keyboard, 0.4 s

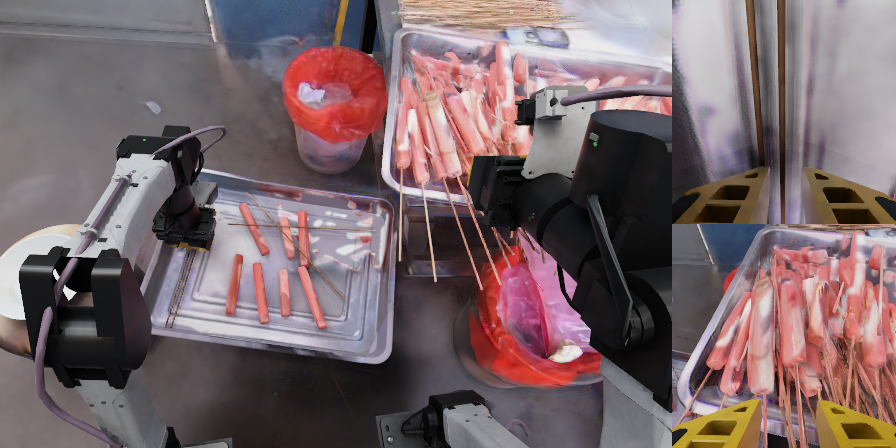R 206 360 281, -6 52 85, 100 0 7, 27. L -216 713 344, 1 100 -6, 99 -2 -10, 15. Camera 996, 6 87 49, 100 -6 0

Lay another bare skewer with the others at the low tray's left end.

L> d41 r30 w7 i1 q13 z5
